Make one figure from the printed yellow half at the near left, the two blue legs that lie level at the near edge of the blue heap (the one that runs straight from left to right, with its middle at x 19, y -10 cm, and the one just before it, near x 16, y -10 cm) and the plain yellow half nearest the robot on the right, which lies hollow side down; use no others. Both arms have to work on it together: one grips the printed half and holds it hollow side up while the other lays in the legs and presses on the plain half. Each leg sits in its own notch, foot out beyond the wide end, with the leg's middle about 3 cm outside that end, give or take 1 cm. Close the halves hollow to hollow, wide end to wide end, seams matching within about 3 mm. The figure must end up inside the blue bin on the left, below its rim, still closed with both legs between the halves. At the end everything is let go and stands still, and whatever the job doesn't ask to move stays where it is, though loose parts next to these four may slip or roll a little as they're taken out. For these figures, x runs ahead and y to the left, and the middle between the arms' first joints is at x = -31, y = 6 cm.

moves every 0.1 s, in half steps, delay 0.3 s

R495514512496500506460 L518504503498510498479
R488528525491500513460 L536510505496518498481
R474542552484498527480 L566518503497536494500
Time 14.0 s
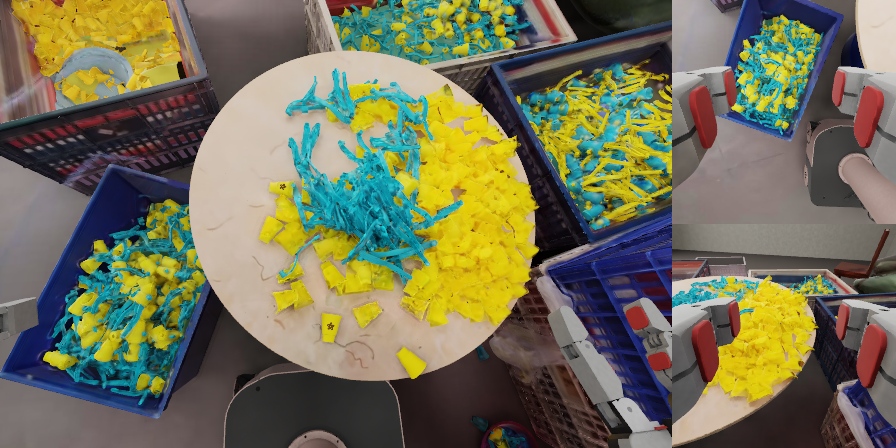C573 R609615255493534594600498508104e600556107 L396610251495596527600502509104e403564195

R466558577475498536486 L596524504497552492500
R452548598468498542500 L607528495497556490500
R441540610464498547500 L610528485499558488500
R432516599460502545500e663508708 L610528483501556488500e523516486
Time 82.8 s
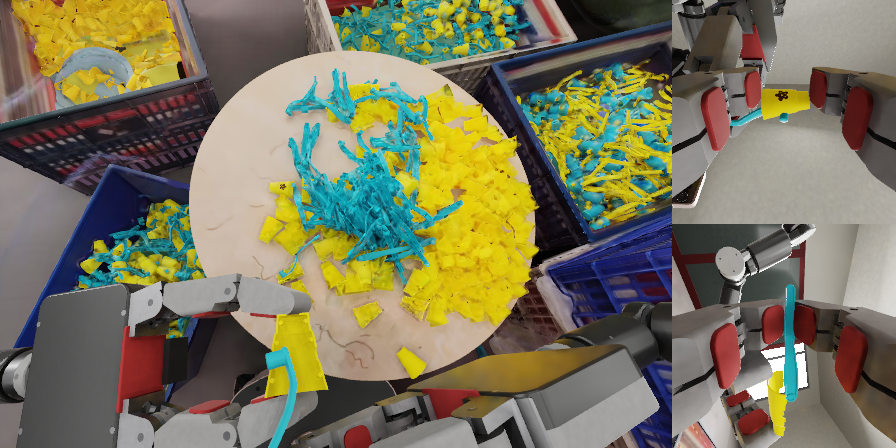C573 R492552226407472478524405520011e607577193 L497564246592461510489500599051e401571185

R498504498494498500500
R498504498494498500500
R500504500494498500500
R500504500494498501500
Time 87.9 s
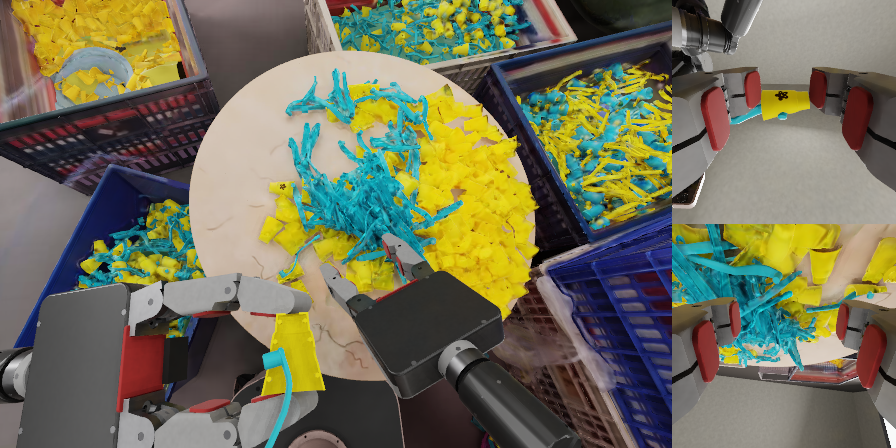C573 R521640278473580554410500456106e591580185 L497564246592461511488500599051e401571185

R500516506
R499530508
R499538510e487502485
R500530506e483500485
R498520502
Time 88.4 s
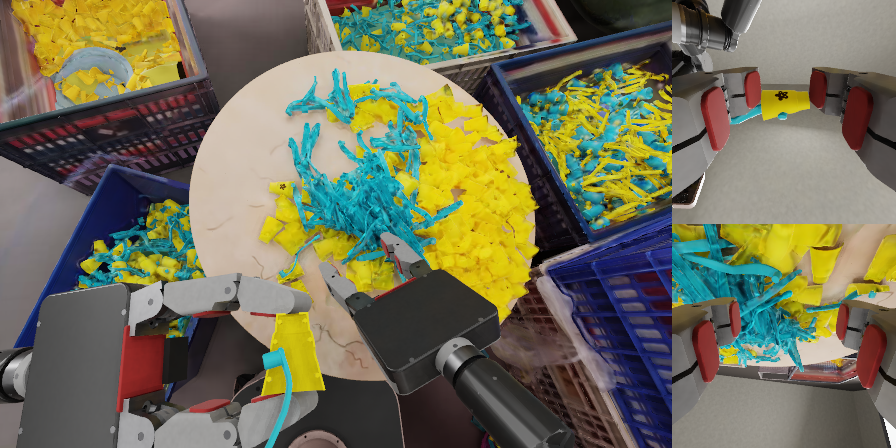C573 R520643279473579555410499456106e591580185 L497564246592461511488500599051e401571185

R500508502
hold
hold
hold
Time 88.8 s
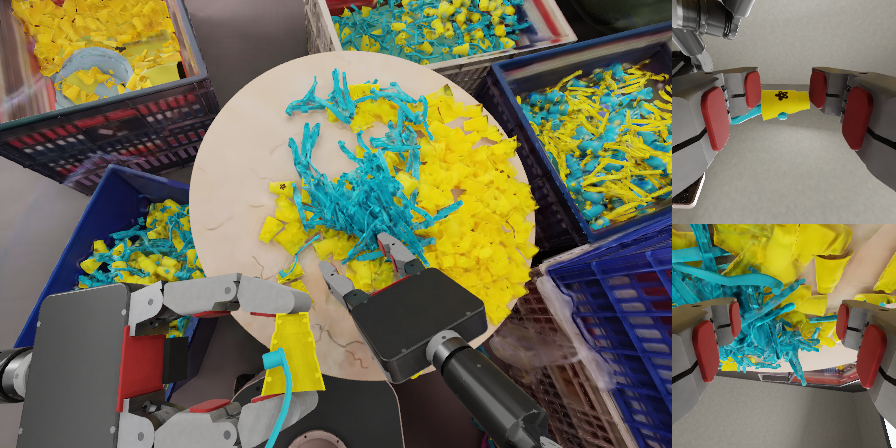C573 R521648280473579555410500456106e590580183 L497564246592461511488500599051e401571185

R500502500
R500504502
R500506502
R500506500
R500504502
R500504502
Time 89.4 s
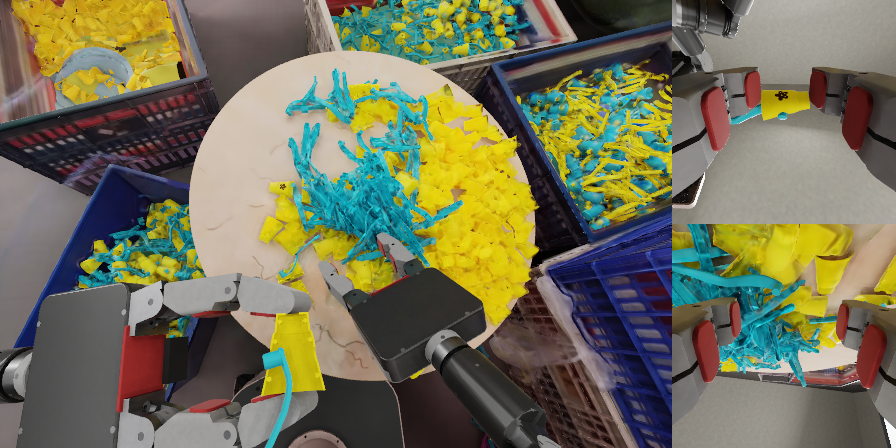C573 R520649280473579555410499456106e590580183 L497564246592461511488500599051e401571185

R502504502
R500504500
R500504500
R500506500
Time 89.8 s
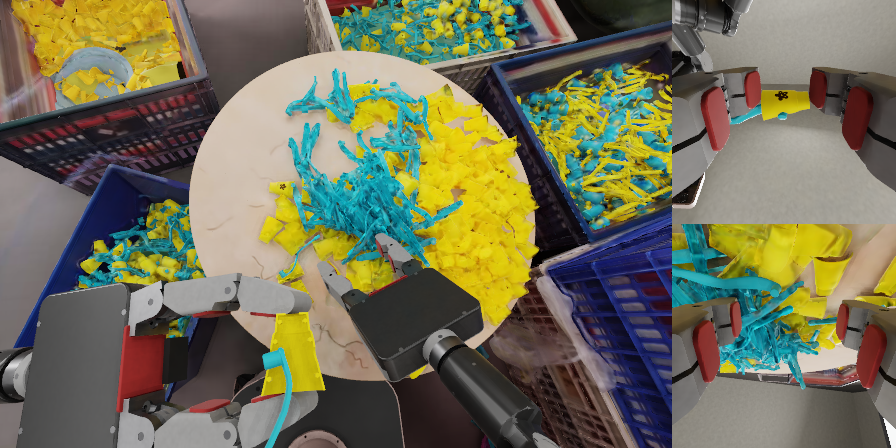C573 R520649280473579554410499456106e590580183 L497564246592461511488500599051e401571185

R500506500
R500506500
R500504502
R500504502
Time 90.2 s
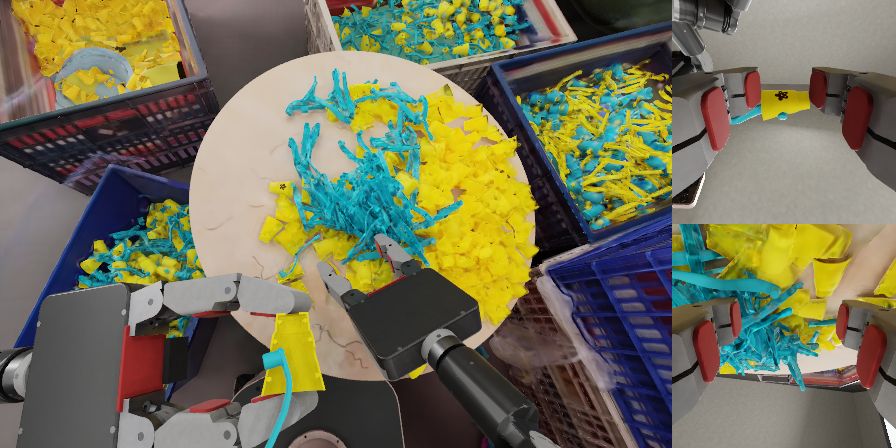C573 R520650280473579554410499456106e590580183 L497564246592461511488500599051e401571185

R500504500
R502506498
R500506500
R500504500
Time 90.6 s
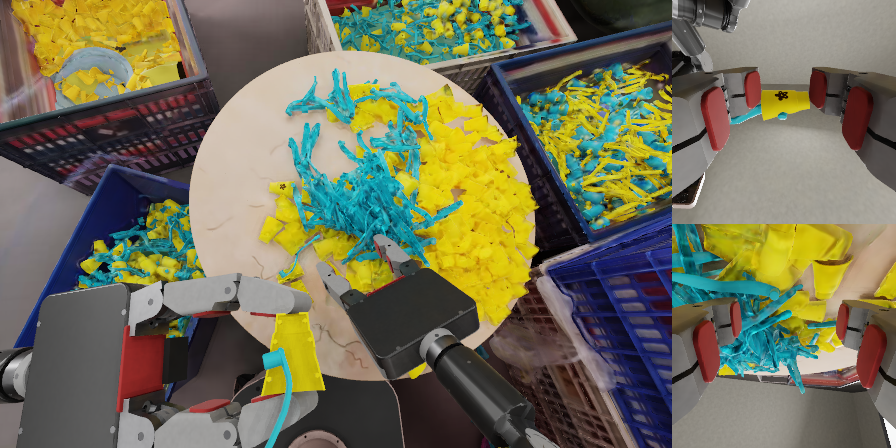C573 R520651280473579554410499456106e590580183 L497564246592461511488500599051e401571185

R500504500
R500502498
R500502496
R500502496
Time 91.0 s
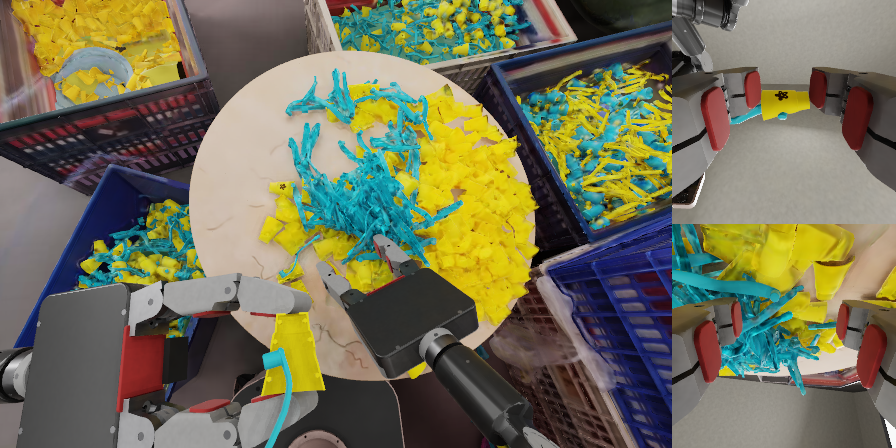C573 R520652280472579554410499456106e591581183 L497564246592461511488500599051e401571185

R500502496
R500502496
R500502496
R500502494e491500491
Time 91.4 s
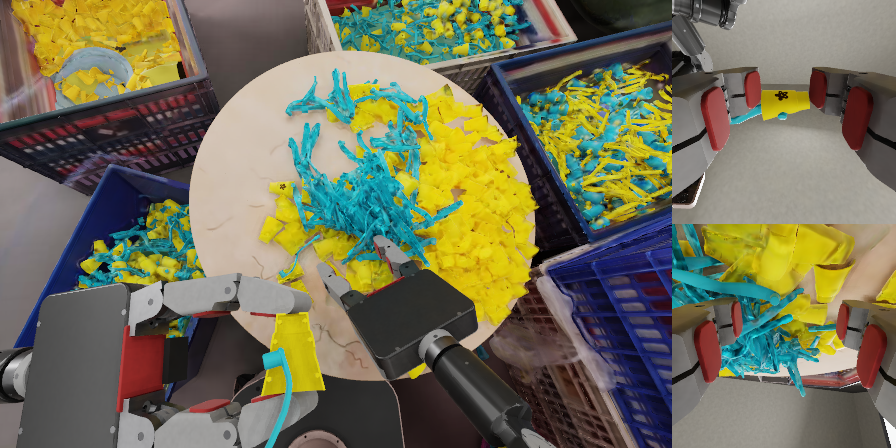C573 R520653280473579554410500456106e591581182 L497564246592461511488500599051e401571185

R498500496e491500493
R498502496
R500502496
R500502496
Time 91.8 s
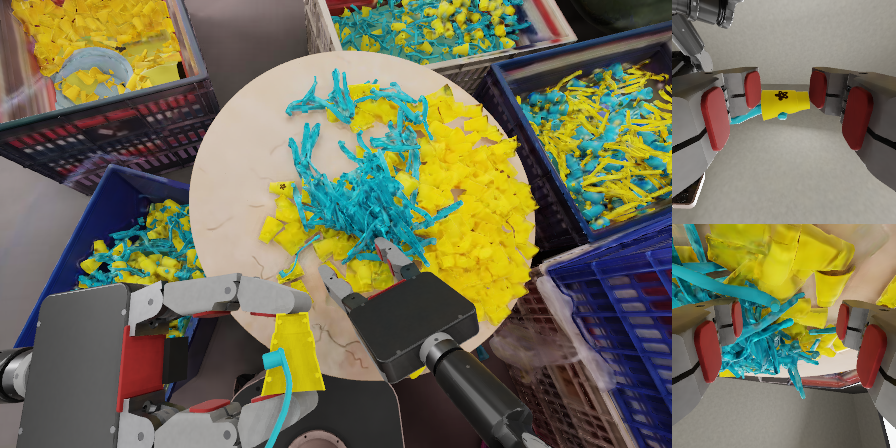C573 R521653279473580554410500456106e590581181 L497564246592461511488500599051e401571185

R498502496
R498502496
R500502496
R500502494
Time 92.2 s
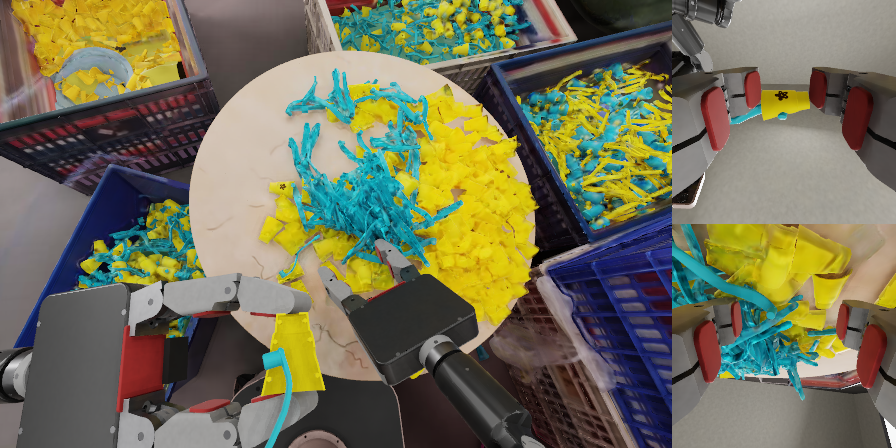C573 R521653278473580554410500456106e590581180 L497564246592461511488500599051e401571185

R498500496
R498500496
R500502496
R498502496
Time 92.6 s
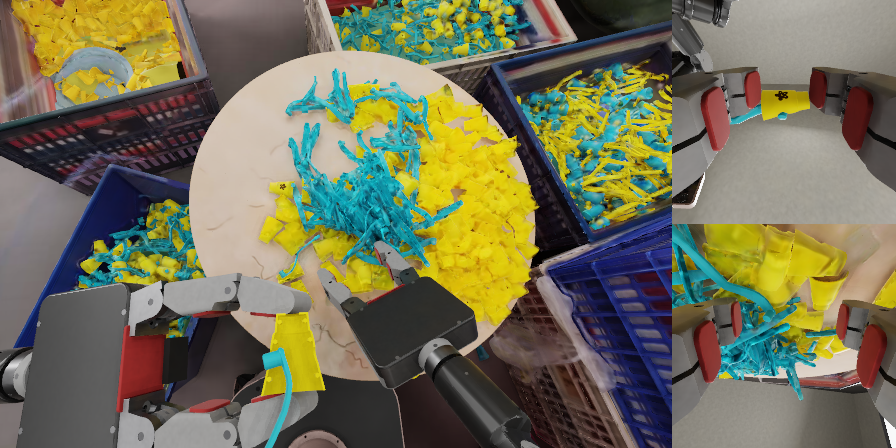C573 R520654277473580554410500456106e590581180 L497564246592461511488500599051e401571185

R498502496
R500502494
R500502494
R498502496
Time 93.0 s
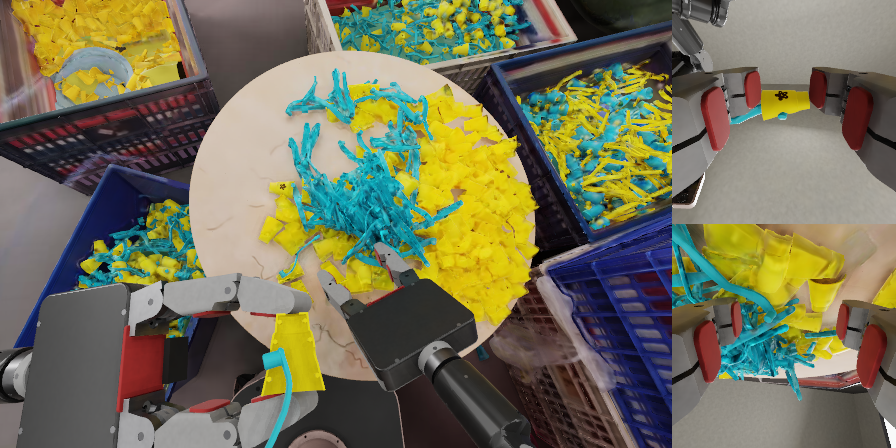C573 R520654277473579555410500456106e590582179 L497564246592461511488500599051e401571185

R498502496
R498500496
R498500496
R498502496
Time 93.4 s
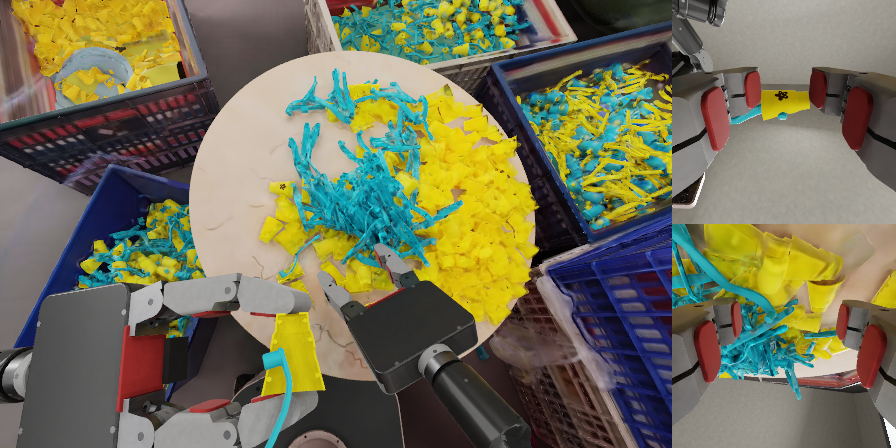C573 R520654276473579555410500456106e591582178 L497564246592461511488500599051e401571185

R498502496e491500491
R500502494e489500489
R499502494
R499500494
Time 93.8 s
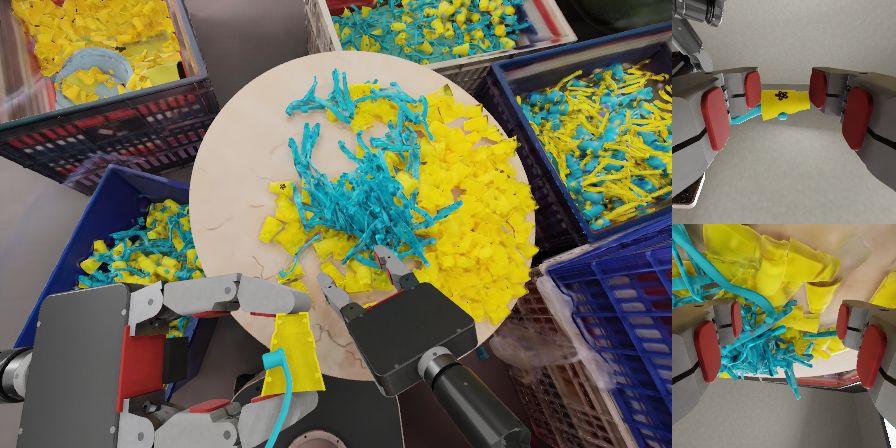C573 R520653275473579555410500456106e590582177 L497564246592461511488500599051e401571185

R498500496
R498502496
R500502496
R499502494
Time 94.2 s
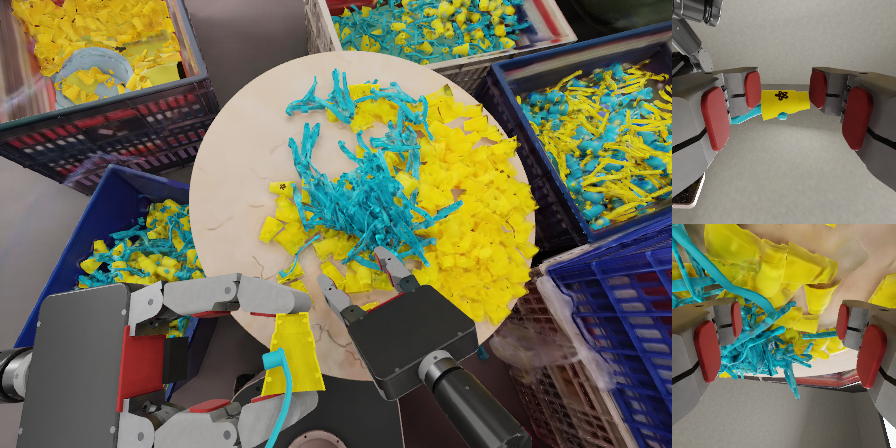C573 R520653275473579555410500456106e590582176 L497564246592461511488500599051e401571185

R499502494
R499502494
R498500496
R499502494
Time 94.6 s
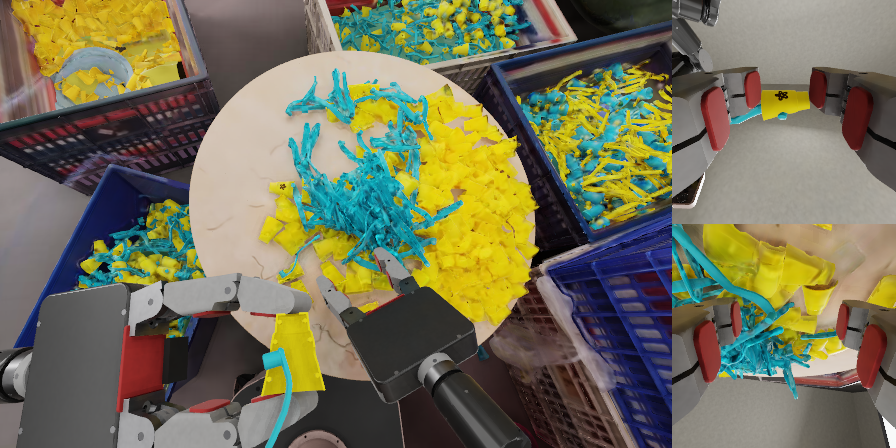C573 R520653274473579555410500456106e590582175 L497564246592461511488500599051e401571185

R500500500
R500500500
hold
hold
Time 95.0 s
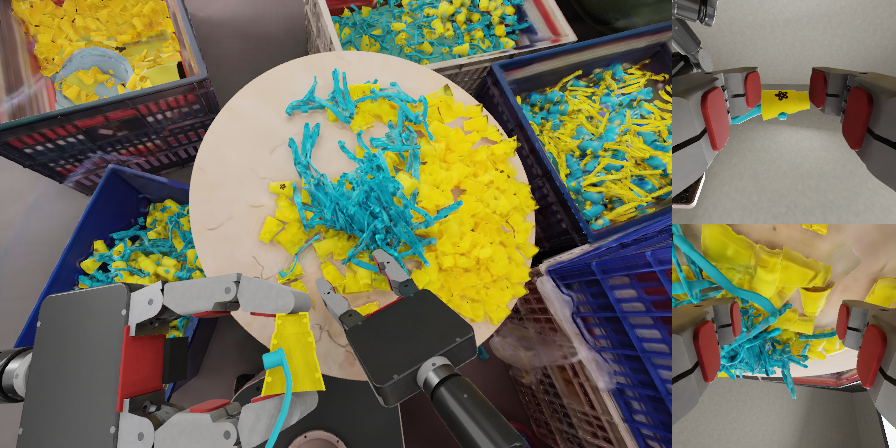C573 R519653273473579555410500456106e590582174 L497564246592461511488500599051e401571185

hold
R500500498
R498498496
R496498496
R498498498
R498498498
R498498496
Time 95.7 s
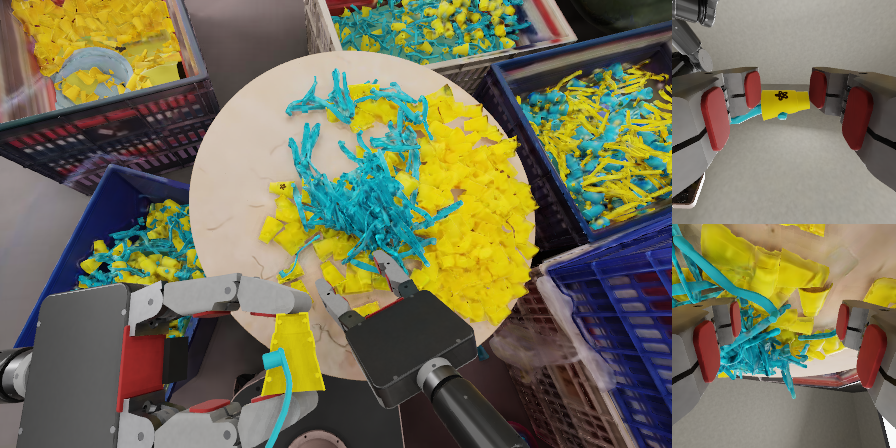C573 R519653272473579555410500456106e589582174 L497564246592461511488500599051e401571185

R498500496
R498500496
R498500496
R498500496
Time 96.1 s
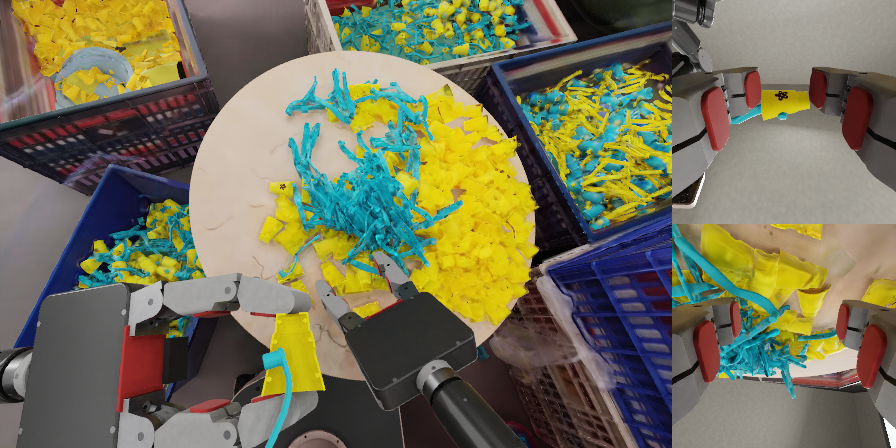C573 R519653272473579555410500456106e589583174 L497564246592461511488500599051e401571185

hold
R498500496
R498500496
R498500496
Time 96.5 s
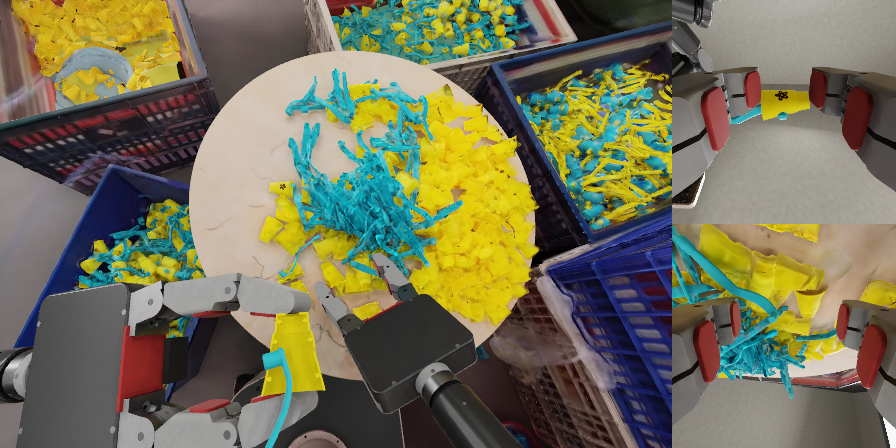C573 R519653271473579555410500456106e589583173 L497564246592461511488500599051e401571185

R498500496e493500487
R498500496e491500487
R498500496
R498500496
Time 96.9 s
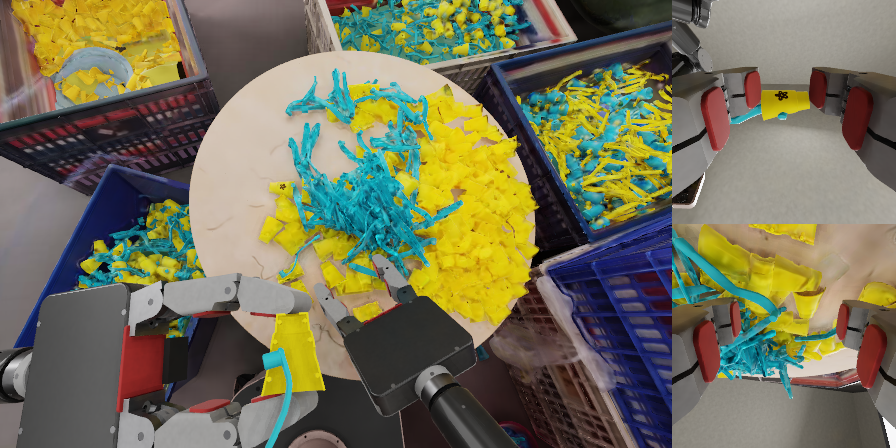C573 R519653270473579555410500456106e589583172 L497564246592461511488500599051e401571185

R498500496
R498500496
R498500496
R498500496
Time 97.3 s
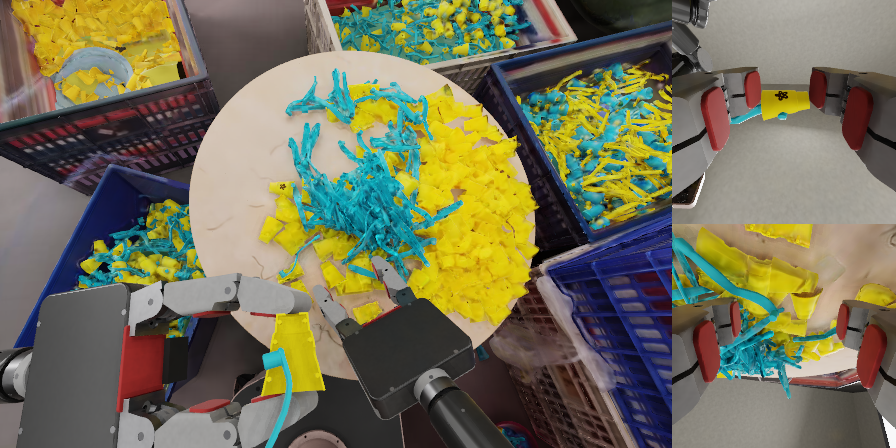C573 R518653269473579555410500456106e588583171 L497564246592461511488500599051e401571185

R498500496
hold
hold
hold
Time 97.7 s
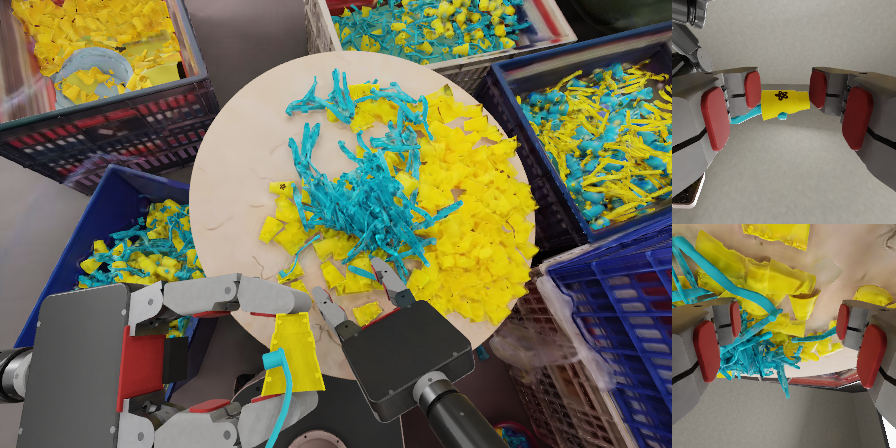C573 R518653269473579555410500456106e588583170 L497564246592461511488500599051e401571185

hold
R500494500
R500490502
R500474504500496498460
R502460504499492494460
R505470508495478486460
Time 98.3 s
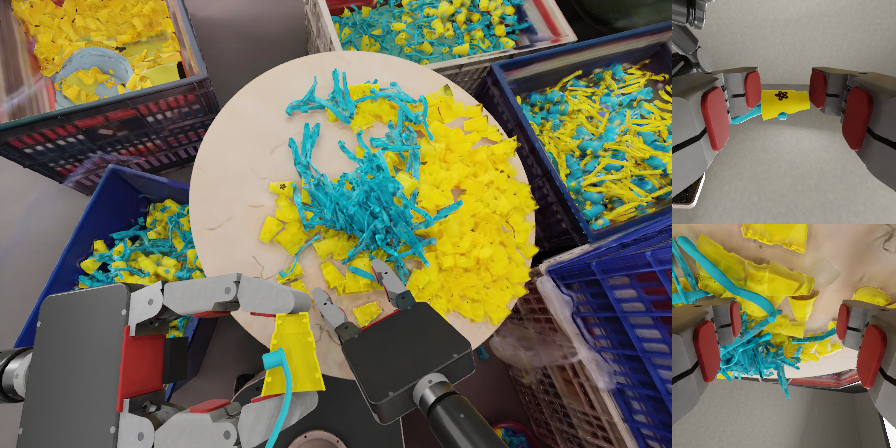C573 R518653268474580555410500457106e587582171 L497564246592461511488500599051e401571185

R511482513490464477465
R516496519486452471500
R518508522485442469500
R522510522484444473500
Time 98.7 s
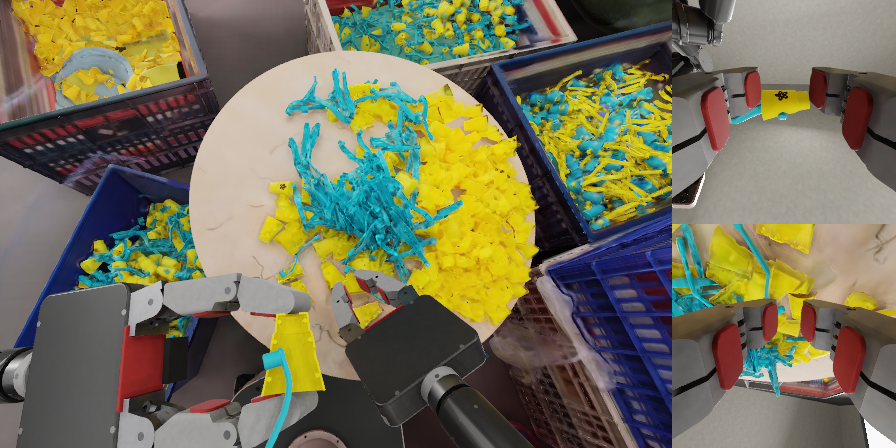C573 R520649267475586545419507442027e586579181 L497564246592461511488500599051e401571185

R520508524484446477500
R514504519489462483500
R511500515495480492500
R504500504496490496500
